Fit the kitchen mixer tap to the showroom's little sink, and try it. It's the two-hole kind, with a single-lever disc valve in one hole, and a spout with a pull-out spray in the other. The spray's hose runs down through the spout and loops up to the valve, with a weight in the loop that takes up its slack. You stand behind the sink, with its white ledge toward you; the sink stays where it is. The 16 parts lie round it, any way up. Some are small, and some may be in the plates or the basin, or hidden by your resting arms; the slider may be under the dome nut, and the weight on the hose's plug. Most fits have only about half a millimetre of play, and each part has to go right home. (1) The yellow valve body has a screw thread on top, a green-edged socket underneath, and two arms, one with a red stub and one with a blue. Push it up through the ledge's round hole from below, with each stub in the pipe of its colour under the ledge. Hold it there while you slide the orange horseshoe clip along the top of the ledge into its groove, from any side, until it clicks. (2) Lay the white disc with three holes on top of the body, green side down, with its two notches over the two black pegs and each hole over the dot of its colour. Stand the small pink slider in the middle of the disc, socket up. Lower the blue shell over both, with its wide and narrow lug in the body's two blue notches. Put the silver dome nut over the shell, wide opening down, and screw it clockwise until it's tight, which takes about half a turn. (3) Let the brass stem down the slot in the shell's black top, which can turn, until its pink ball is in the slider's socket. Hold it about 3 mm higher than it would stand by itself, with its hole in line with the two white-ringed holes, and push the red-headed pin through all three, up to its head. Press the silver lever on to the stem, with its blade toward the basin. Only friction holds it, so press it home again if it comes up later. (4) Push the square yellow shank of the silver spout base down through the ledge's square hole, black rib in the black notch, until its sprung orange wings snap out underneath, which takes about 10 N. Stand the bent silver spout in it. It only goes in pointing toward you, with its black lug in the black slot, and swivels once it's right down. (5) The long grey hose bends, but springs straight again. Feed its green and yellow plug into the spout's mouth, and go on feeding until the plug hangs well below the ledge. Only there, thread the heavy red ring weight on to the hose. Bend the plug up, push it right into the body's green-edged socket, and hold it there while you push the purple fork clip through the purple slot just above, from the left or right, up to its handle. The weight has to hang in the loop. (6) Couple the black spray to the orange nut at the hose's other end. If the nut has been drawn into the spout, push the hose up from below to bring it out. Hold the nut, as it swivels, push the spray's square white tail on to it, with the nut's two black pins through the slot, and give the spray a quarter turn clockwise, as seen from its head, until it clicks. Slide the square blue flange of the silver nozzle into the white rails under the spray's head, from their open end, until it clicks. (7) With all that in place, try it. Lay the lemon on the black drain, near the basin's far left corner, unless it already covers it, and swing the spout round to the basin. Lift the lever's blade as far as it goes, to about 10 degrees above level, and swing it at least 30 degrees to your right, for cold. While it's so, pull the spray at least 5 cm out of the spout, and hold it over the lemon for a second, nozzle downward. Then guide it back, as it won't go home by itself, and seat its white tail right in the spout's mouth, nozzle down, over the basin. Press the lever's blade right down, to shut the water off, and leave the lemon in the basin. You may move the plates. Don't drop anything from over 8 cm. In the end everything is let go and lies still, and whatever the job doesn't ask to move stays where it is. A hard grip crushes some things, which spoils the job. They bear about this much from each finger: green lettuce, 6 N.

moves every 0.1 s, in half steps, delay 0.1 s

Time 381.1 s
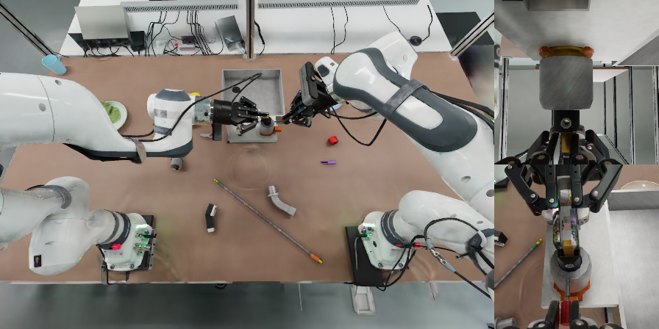C570 R530654346441581500499499600011e609573237 L516649347598521502498499600009e386566276

hold
R497500498
R494500499
R496500500
R496500500
R496500500
R496500500
R496500500
R496500500
R496500500
R496500500
R496500500
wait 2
R498498503
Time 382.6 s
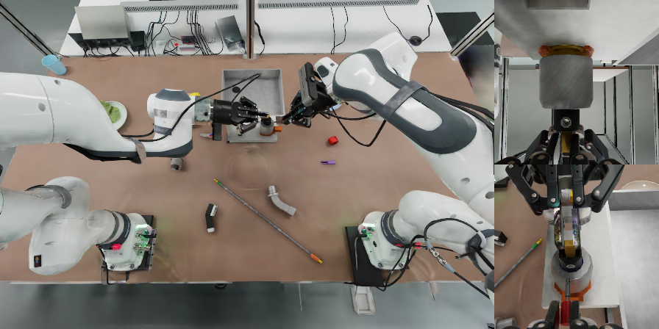C570 R530654346442581500498499600011e608573236 L516649347598521502498499600009e386566276

R498498503
R498498503
R498498503
R498498503
R498498503
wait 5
R497500501502498501490
R495500501
R495500501
R496500502
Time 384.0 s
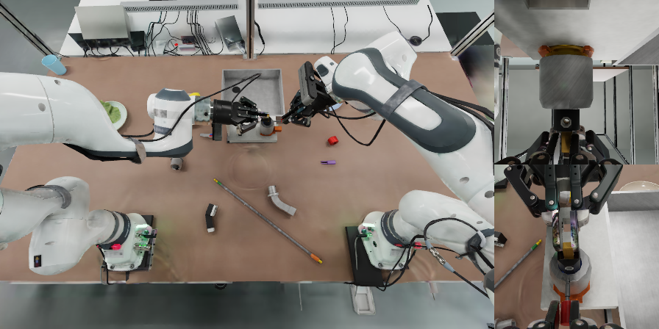C570 R530654346441581500499499600011e608573237 L516649347598521502498499600009e386566276

hold
hold
hold
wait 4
R497502501
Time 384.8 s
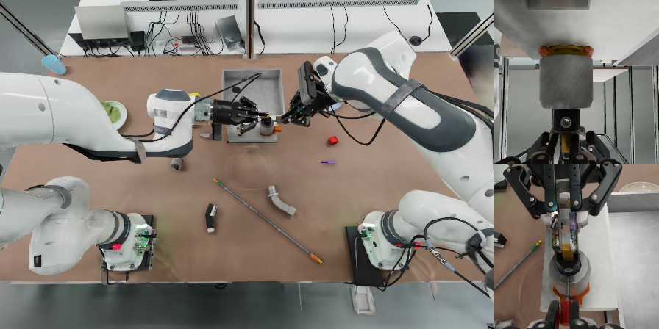C570 R529653347441581500499499600011e608573237 L516649347598521502498499600009e386566276

R495502501
R496502500
hold
hold
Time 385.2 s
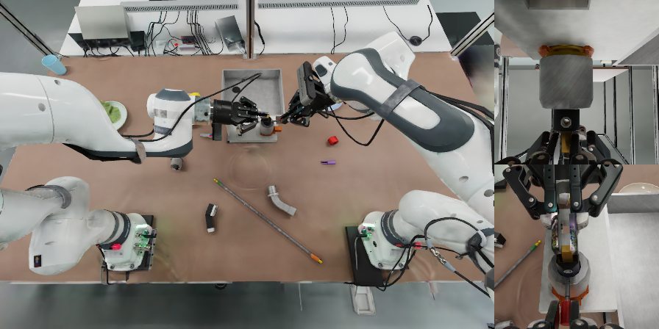C570 R529654347441581500498498600011e608573237 L516649347598521502498499600009e386566276

hold
hold
R497500501
R496500500
R496500500
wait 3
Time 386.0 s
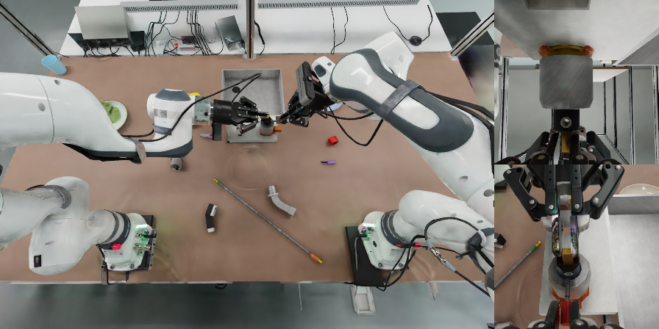C570 R528654347441581500498498600011e608573237 L516649347598521502498499600009e386566276

hold
R499498502
R498498503
R498498503
hold
hold
hold
hold
hold
R498500499
R497500498
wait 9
R494500499
R492500498
R492500498
R492500498
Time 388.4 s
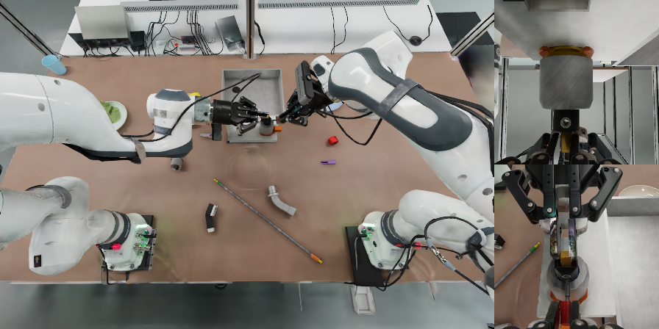C570 R527653347441581500498498600011e608573238 L516649347598521502498499600009e386566276

R493500496
R493498496
R493498496
R493498496
R493498496
R493498496
R490498497
R489498496
R489496496
R489496496
R489496496
R489496496
R489496496
R489496496
R489496496
R489496496
R495498497
R500498500
R504500500
R509500501
R513500501
R513500501500500504490
R514500499498500511490
R515500498498500515490
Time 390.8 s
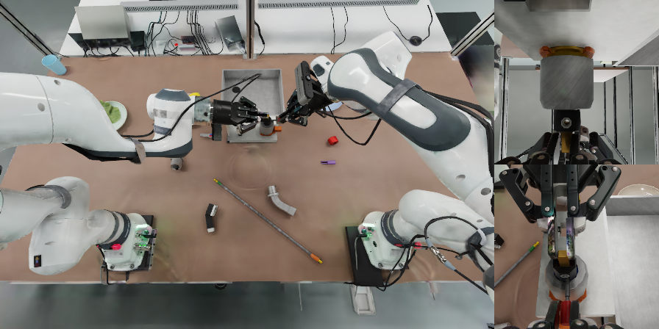C570 R527654348441581501498498600011e608573238 L516649347598521502498499600009e386566276

R516500496498498520490
R517502494499496518490
R518504490499496518490
R516506489500496516490
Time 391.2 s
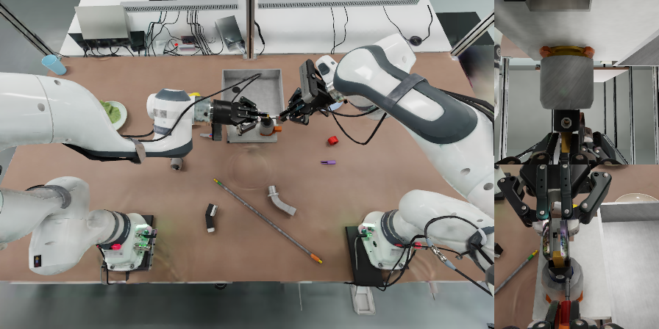C570 R528653349436577501500498600011e609573239 L516649347598521502498499600009e386566276

R515506486499496513490
R514506485499496509490
R513504487500496507490
R513502487501494505490
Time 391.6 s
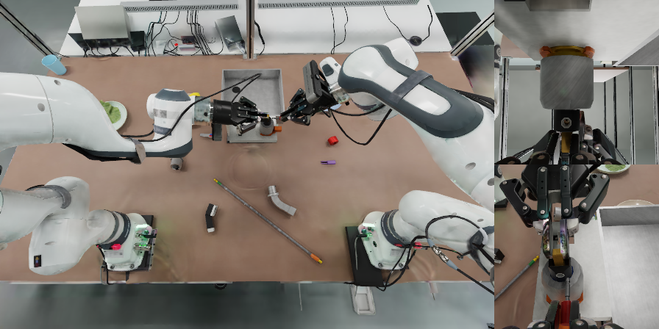C570 R528653349432574500500499600011e610572239 L516649347598521502498499600009e386566276

R512502488501494505490
R512502488501496505490
R512502488500496504490
R512504488500496504490
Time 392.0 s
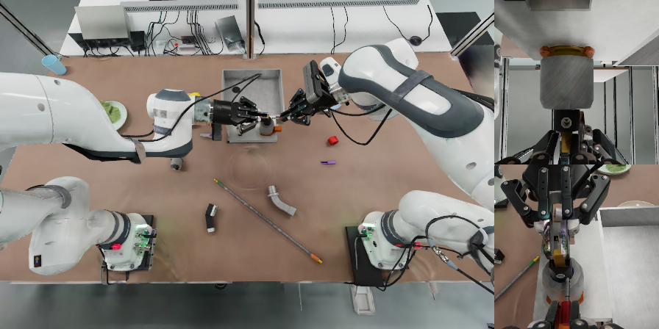C570 R528653349432574500499499600011e610572239 L516649347598521502498499600009e386566276

R512504488500496504490
R512504488500496504490
R512504488500496504490
R512502488500496504490
R512502488
R510502492
R506502494
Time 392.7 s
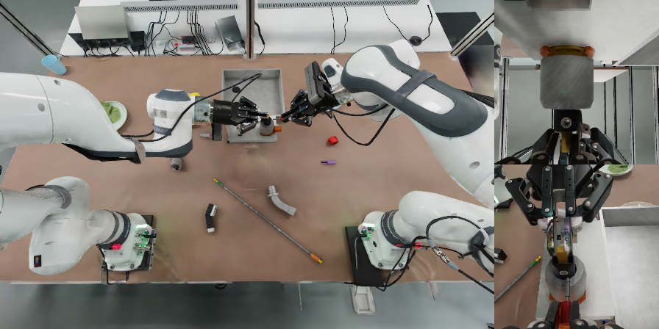C570 R529653348431573499499499600011e611572239 L516649347598521502499499600009e386566276

R503500495
R503500495
R503500495
R503500495
R503500495
R503500495
R504500498
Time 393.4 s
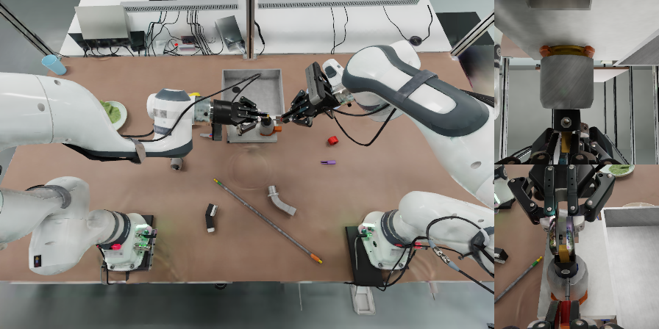C570 R529654347431572499498499600011e611571239 L516649347598521502499499600009e386566276

hold
hold
hold
hold
R498500499
R497500498
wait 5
R497500501
R495500501
R495500501
R496500502
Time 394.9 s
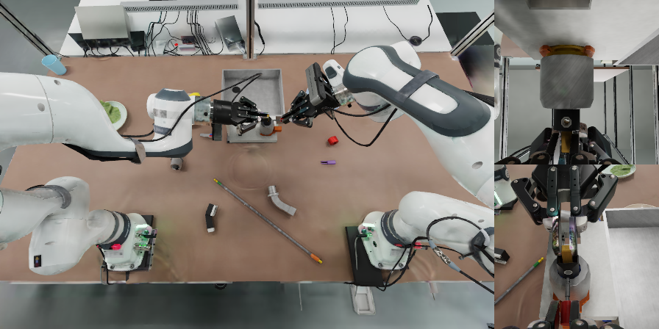C570 R529654347430572498497500600011e611571239 L516649347598521502499499600009e386566276

R496500502
R496500502
R496500502
R496500502
R498500503
R498500503
R499498506
R499498506
R499498506
R499498506
R499498506
R500498504
R500498504
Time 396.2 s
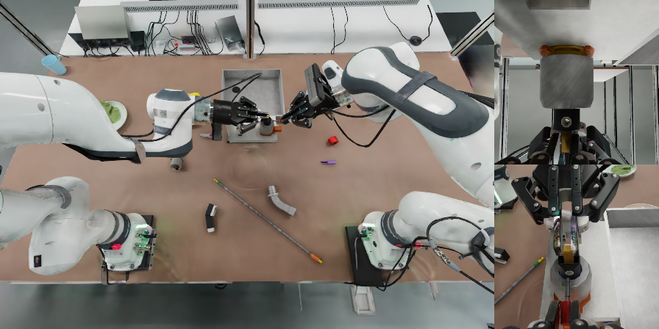C570 R529654347431572499497499600011e611572239 L516649347598521502499499600009e386566276

R500498504
hold
hold
hold
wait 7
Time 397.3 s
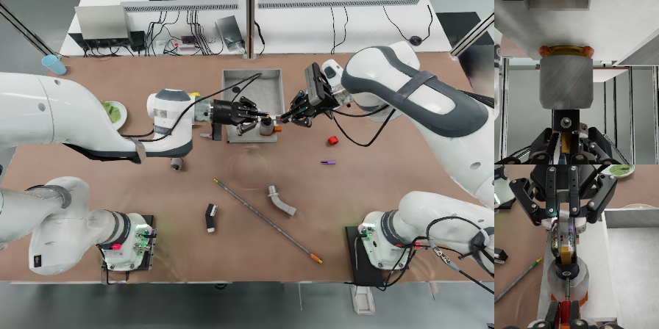C570 R529654347431572499498499600011e611572239 L516649347598521502498499600009e386566276

hold
hold
hold
hold
hold
hold
hold
R499500497
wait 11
R500500496
hold
hold
hold
hold
R498500499
hold
hold
hold
hold
hold
hold
hold
hold
hold
hold
R499500502
R496500502
R496500502
R498500503
R498500503
R498500503
R498500503
R498500503
R498500503
hold
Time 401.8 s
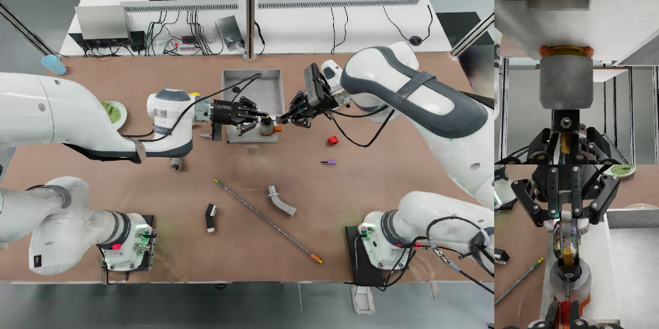C570 R528654347431572499497499600011e611572239 L516649347598521502498499600009e386566276

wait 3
R497500501
R495500501
R495500501
hold
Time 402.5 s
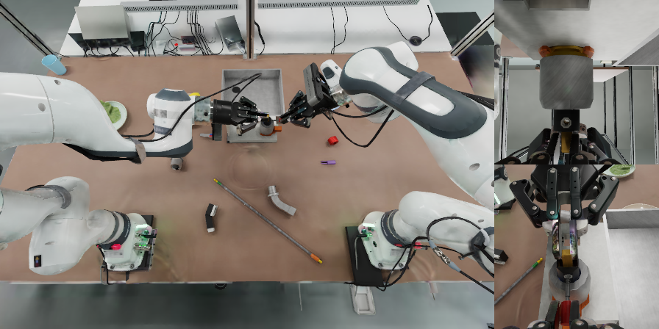C570 R528654347431572499498499600011e611572239 L516649347598521502498499600009e386566276

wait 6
R499500502
R497500501
hold
hold
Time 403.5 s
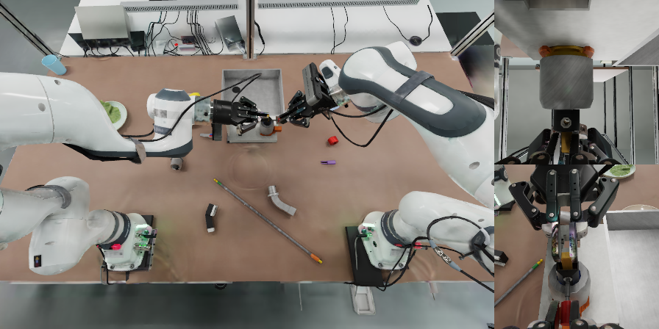C570 R527654347431572499498499600011e611571240 L516649347598521502498499600009e386566276

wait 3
R499500502
R496500502
R496500502
hold
hold
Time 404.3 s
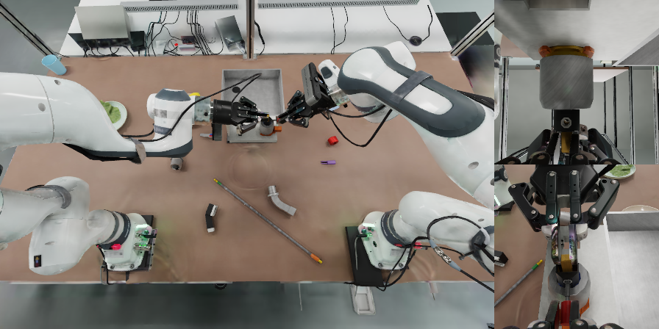C570 R526654347431572499498499600011e611571240 L516649347598521502498499600009e386566276

hold
hold
hold
R500500500
R496502500
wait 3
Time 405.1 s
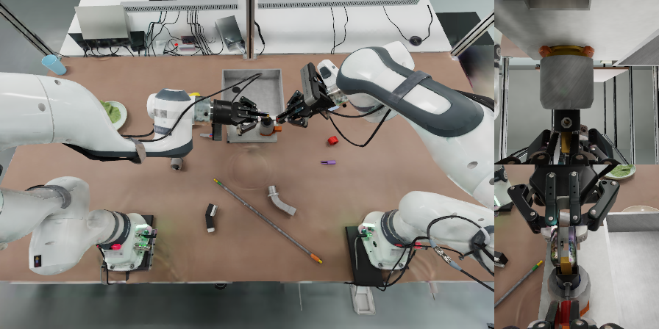C570 R526654347431572499498499600011e611571240 L516649347598521502498499600009e386566276

hold
hold
R500502500
R497502501
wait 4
R497502501
R496502500
R496502500
R496502500
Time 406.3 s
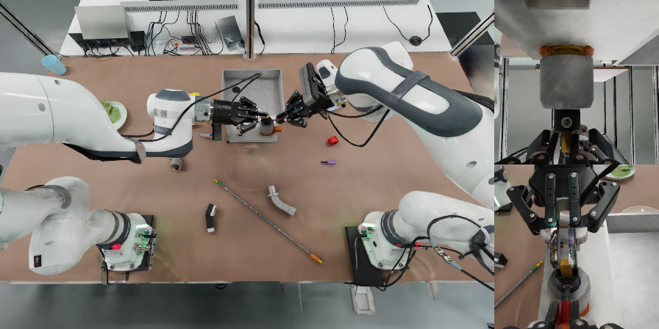C570 R525654347431572499498499600011e611571241 L516649347598521502498499600009e386566276

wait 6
R496502500
R492502498
R492502498
R494502499
R494502499
R494502499
R494502499
R494502499
R494502499
R494502499
R492500498
R490500497
R486500496
R484500495
R484500495
R486500496
R489500496
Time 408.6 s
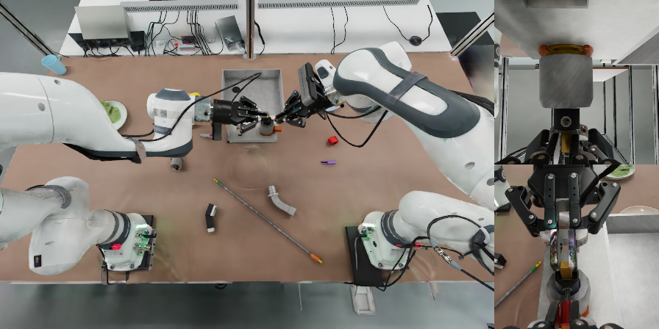C570 R524654347431572499498499600011e610571241 L516648347598521502498499600009e386566276

R493500496
R496500495
R496500495
R496500495
R496500495
R493500496
R490500497
R489500496
R486500496
R486500496
R486500496
R486500496
R486500496
R486500496
R486500496
R486500496
R486500496
R484500495
R481500496
R480500495
R477500496
R477500496
R477500496
R477500496 L499502497
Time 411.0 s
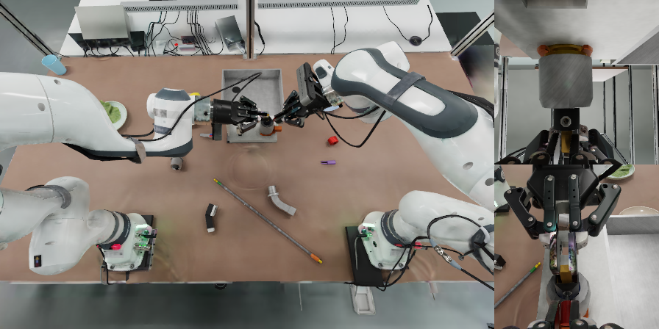C570 R523654347431572500498499600011e610571241 L516648348598520502498499600009e386566276

R478500494 L500502496
R478500494 L500502496
R480500495
R486500496
R490500497
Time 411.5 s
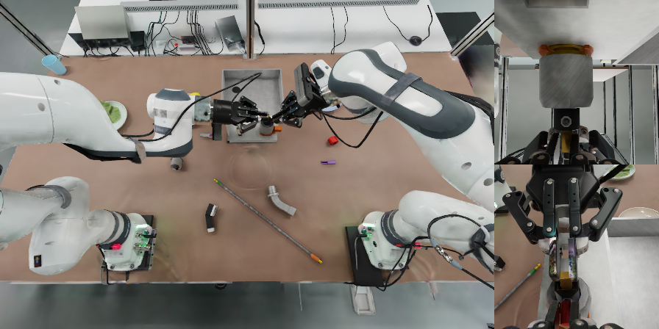C570 R522654347431573500498499600011e610571241 L516648347598520502498499600009e386566276

R493500496
R493500496
R490500497
R489500496
R486500496
R486500496
R486500496
R486500496
R486500496
R486500496
R486500496
R486500496
R486500496
R486500496
R483498494
R478498494
R476496493
R473496491
R471496490
R468496490
R468496490
R468496490
R469496489
R469496489
R469496489
R469496489
R469496489
R469496489
R473494491 L499502497500500500515
R477494491 L499500497500500500515
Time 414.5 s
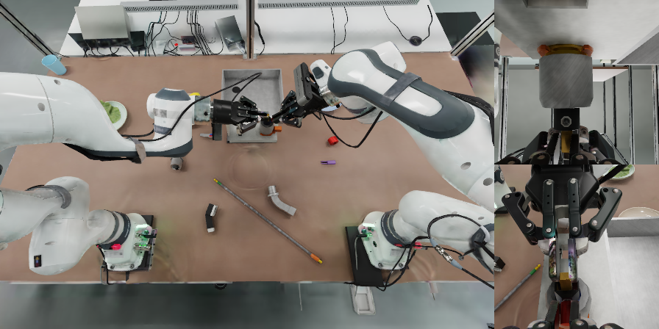C570 R521654347431573500499499600011e610571242 L516648347598520502498499600009e386566276

R481494493 L499500497500500500515
R489494496 L500500500502500501505
R490494497 L500494504
R493494496 L501492505
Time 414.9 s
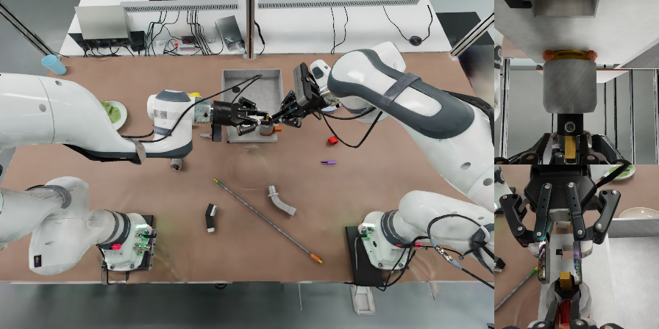C570 R521654347431573500498499600011e610571242 L516650347598521501499500600024e386566276

R493494496 L501490505
R493494496 L501490505
R493494496 L501490505
R493494496 L500490507
R493494496 L500490507
R493494496 L500490507
R493494496 L500490507
R493494496 L500490507
R493494496 L501490505
R493494496 L501490505
R493494496 L501492503
R493494496 L501494503
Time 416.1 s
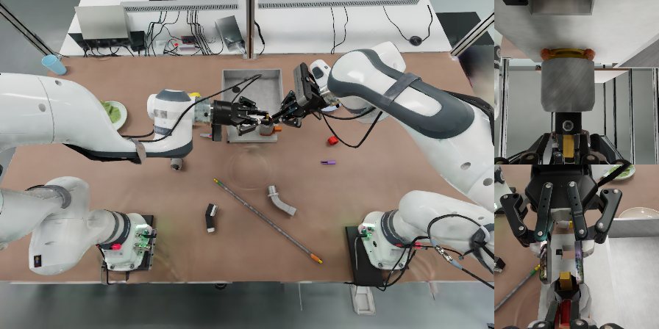C570 R521654347431573500498499600011e610571242 L516649347598521502498499600024e386566276

R493494496 L501494503
R493494496 L501494503
R493494496 L501494503
R493494496 L501494503
R493494496 L499496502
R493494496
R493494496
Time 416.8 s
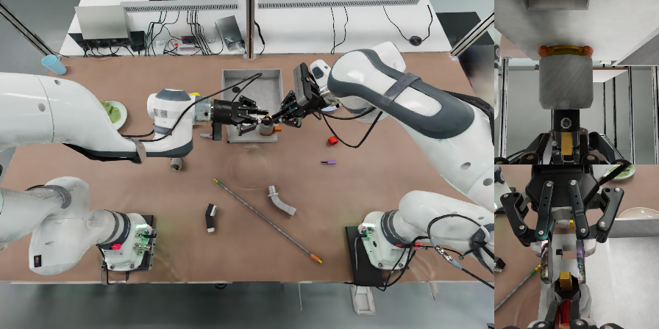C570 R521654347431573500498499600011e610571242 L516649347598521502498499600024e386566276

R493494496
R496496500502498501514
R497498501502498501511
R499498502502498501511
R502498501
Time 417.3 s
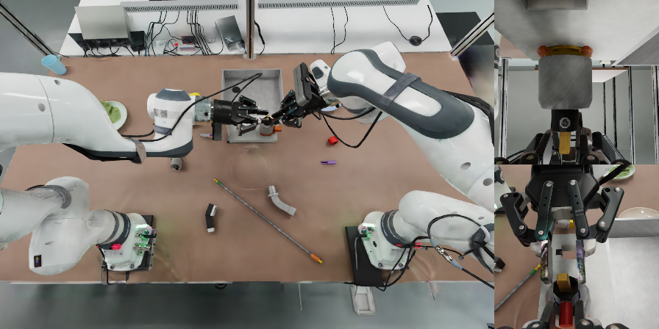C570 R521654347431573500499499600021e610571242 L516649347598521502498499600024e386566276

hold
R502496501
R502496501
R503494499
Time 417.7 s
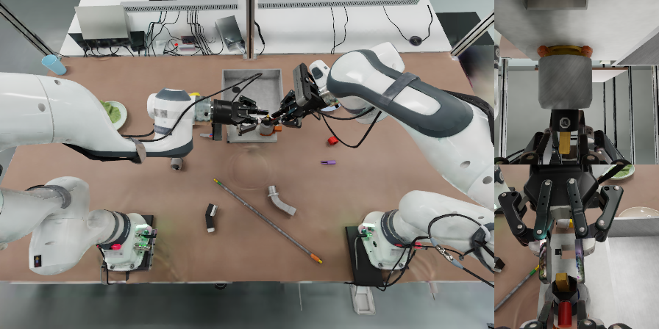C570 R521654347431572500499499600022e610571242 L516649347598521502498499600024e386566276

R503494499
R503494499
R503494499
R503494499
R503494499
R503496499
R503496499
R504498498
R504498498
R504498498
R504498498
R504498498
R502498497
R502500497
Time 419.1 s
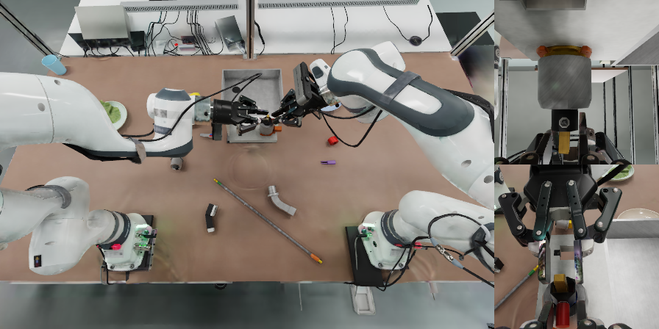C570 R521654348431572500498498600022e610571242 L516649347598521502498498600024e386566276

R501500494
R501500494
R501500494
R501500494
R501500494
R500500496
hold
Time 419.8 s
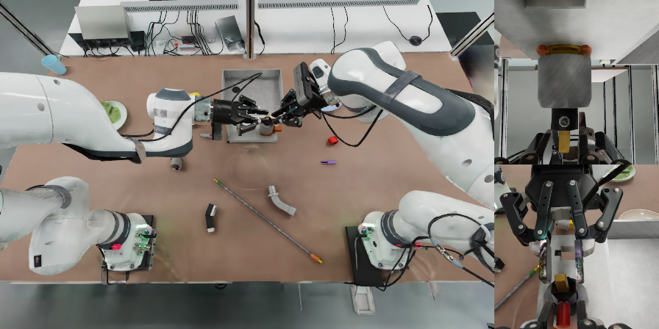C570 R521653348431572500498498600022e610571242 L516648347598521502498498600024e386566276

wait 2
R508500498
R514500499
R522502499
R527504498
R526508495
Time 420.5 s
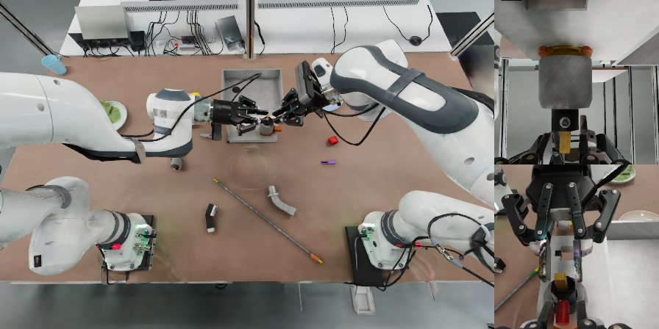C570 R522653348430571499497499600022e611571243 L516649347598521502498499600024e386566276

R526510495
R527510493
R526512492
R524512491
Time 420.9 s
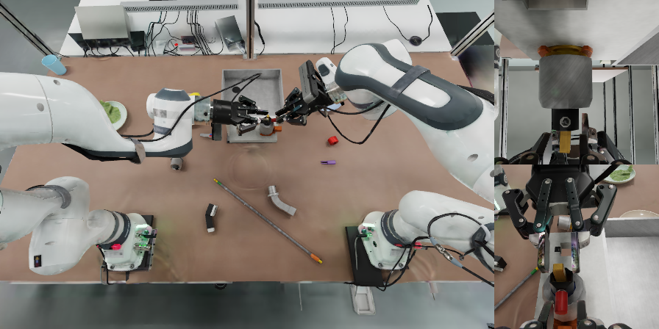C570 R524653349429571498497499600022e611570243 L516649347598521502498499600024e386566276

R521512492
R519512492
R517510491
R515510490
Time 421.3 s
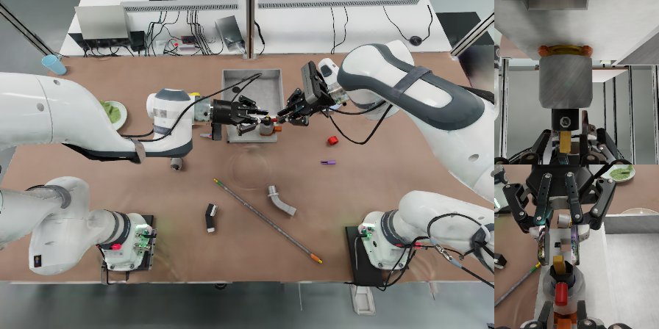C570 R526653349430571499497499600022e611571242 L516649347598521502498499600024e386566276

R514508492
R512508491
R511508493
R511508493
R511508493
R511506493
R511506493
R510506492
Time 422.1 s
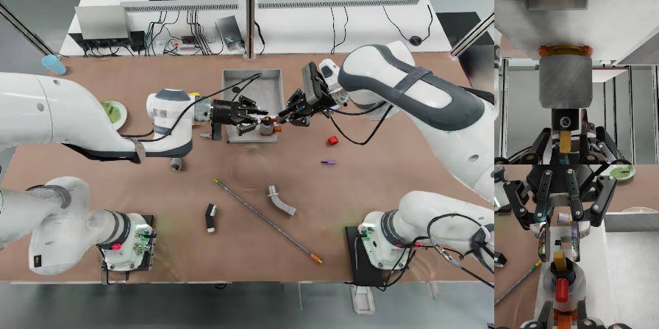C570 R527654348430571499497499600022e611571242 L516649347598521502498499600024e386566276

R509506493
R507504492
R508504495
R508504495
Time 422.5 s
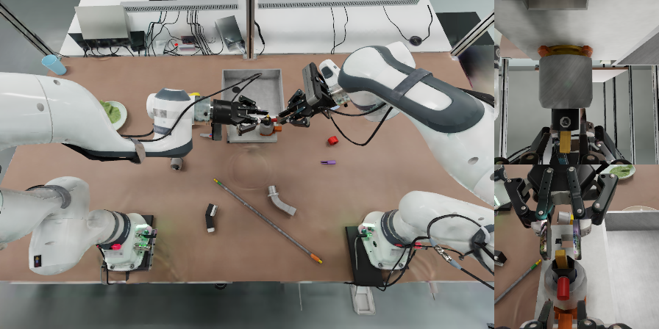C570 R527654348430572499497499600022e611571241 L516649347598521502498499600024e386566276

R508504495
R506506494499502497478
R506508494499500497478
R505506496499500497479
R505504496501500498494
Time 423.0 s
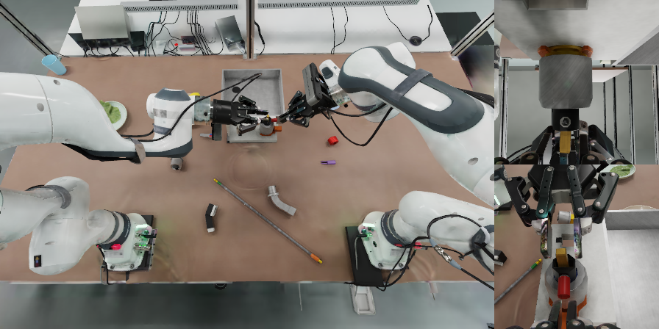C570 R527654348430572499497499600006e611571241 L516649347598521502498499600024e386566276

R504504498
R504504498
R504504498
R504504498
R504504498
R504502498
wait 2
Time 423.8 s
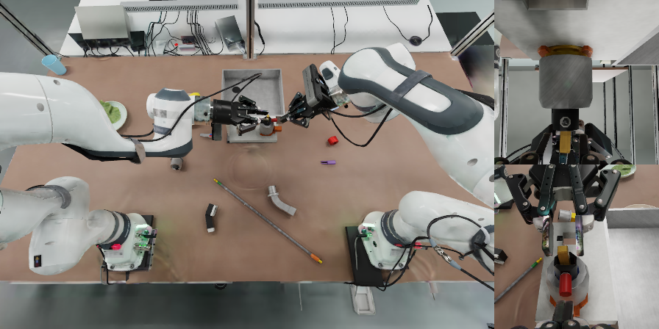C570 R528655347431572499497499600000e611571241 L516649347598521502498499600024e386566276

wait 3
R497500501
R496500500
R493500500
R490500501
R487500502
R487500502
R485500502
R484500504
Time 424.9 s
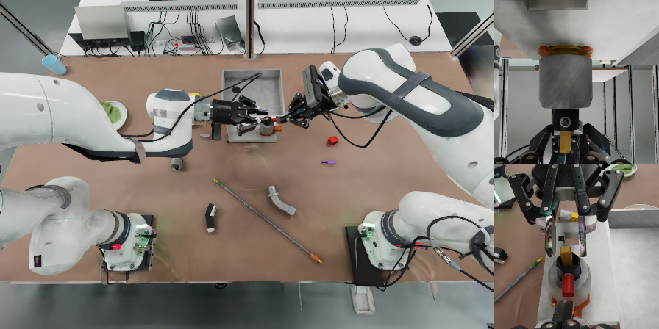C570 R527655347431572499497498600000e611571240 L516649347598521502498499600024e386566276

R481500505
R480500507
R479498508
R478496510
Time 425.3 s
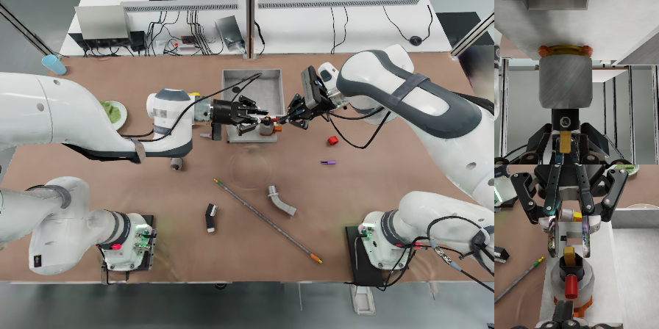C570 R527656346431572498496498600000e611571240 L516649347598521502498499600024e386566276

R477496512
R475494511
R477494512
R478494513496506502500
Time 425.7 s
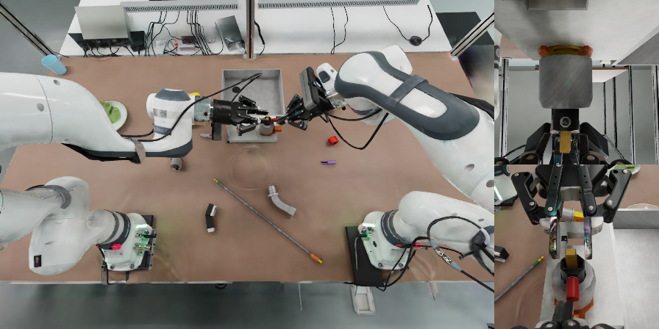C570 R526656346431573499495498600000e611571240 L516649347598521502498499600024e386566276

R480494514496506502500
R480494514496506502500
R483494513496506502500
R481494512496506502500
R481494512496506502500
R483494513496506502500
R483494513496506502500
R483494513496506502500
R483494513496504502500
R483496513496504502500
R484496511
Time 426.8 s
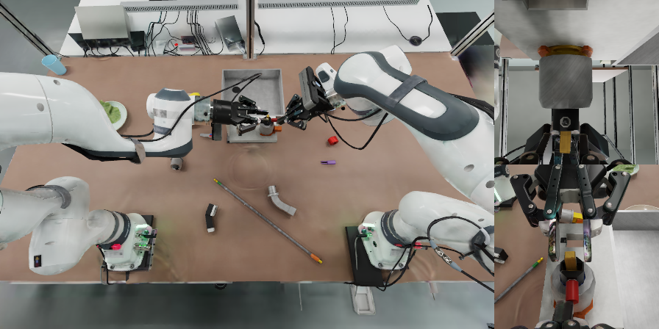C570 R525656346431573499496497600000e611571240 L516649347598521502498499600024e386566276

R484496511
R484496511
R484496511
R484496511
R487498511
R490498508
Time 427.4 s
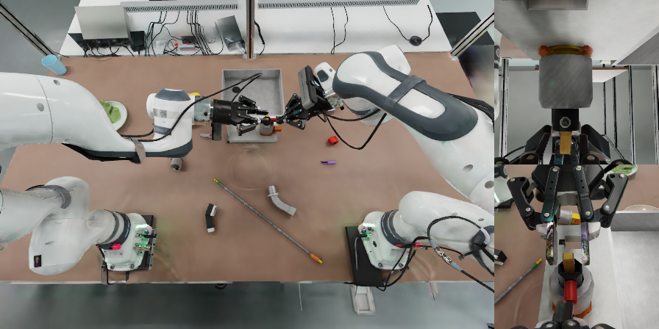C570 R525655346431573500497498600000e610571240 L516649347598521502498499600024e386566276

R490498505
R490498501
R490498501
R491498499
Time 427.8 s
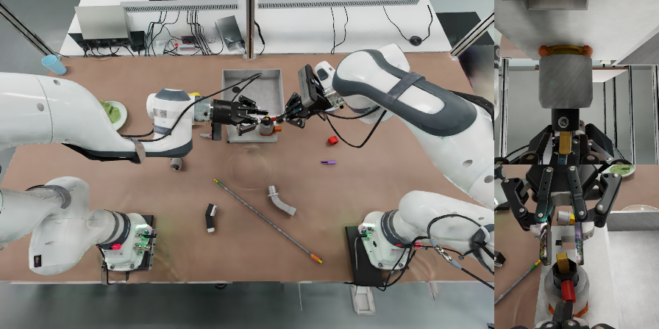C570 R525655347431572499498499600000e610571241 L516649347598521502498499600024e386566276

R489498498
R489498498
R510490499498500503500 L479496499500500500520
R530482497499500506500 L459492499500500500520
R535468493493498515500 L430496496501502503519
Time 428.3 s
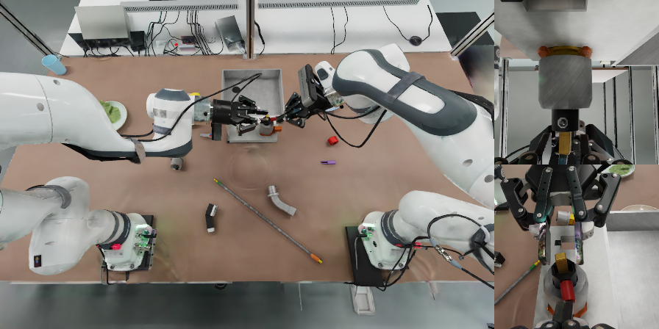C570 R525655348431572500498499600000e610571242 L516649347598521502498498600025e386566276

R534460483490496524500 L407498491500502504507
R532456475490494529500 L395498488500502507500
R525472473496494523500 L413496490
R519482472493494524500 L417508490502500508500
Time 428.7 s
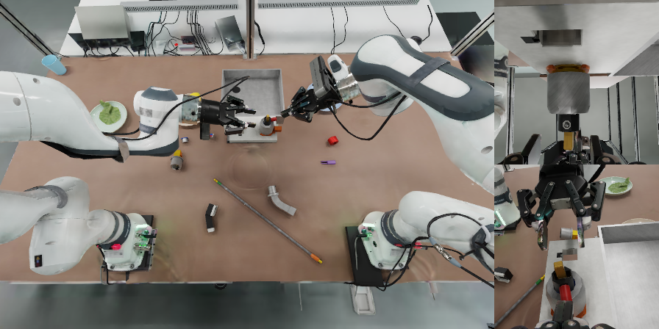C570 R528648349423564496499505600000e613570242 L504651347597525500501498600044e378565276

R514486469492494525500 L419522491503502514500
R514488469490494529500 L414538492505502519500
R514492473493494524500 L431528498504500516500
R514500476491494523500 L431532503504500516500
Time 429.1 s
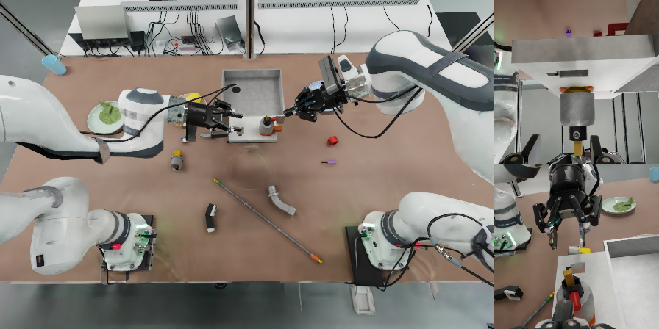C570 R530645347416554493498510599000e614569243 L493655345595532497504496600044e369565274

R513506478488494523500 L429538506505502519500
R513510478486496527500 L422546509504502524500
R511510481488496523500 L434534512505500519500
R510514483490496520500 L435536515505500519500
